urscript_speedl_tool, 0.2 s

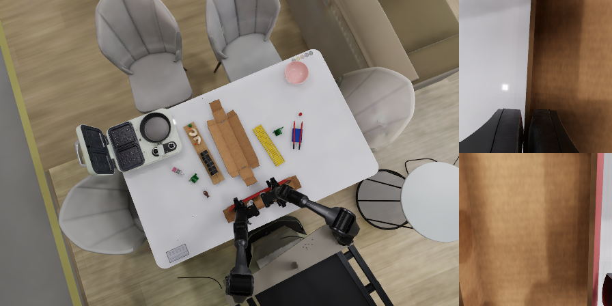R 223 1476 4, -10 99 0, -41 -4 91, 75. L 52 1468 -48, 6 88 48, 39 42 -82, 2. Camera 1497, -1 99 15, 100 1 0

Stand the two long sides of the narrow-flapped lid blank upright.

speedl(in_tool([-0.003, -0.001, 0.000, 0.00, 0.00, 0.00]), a=5) # right
rq_move(30) # right
speedl(in_tool([0.004, -0.016, -0.003, -0.44, -0.01, -0.15]), a=5) # left
rq_move(255) # left
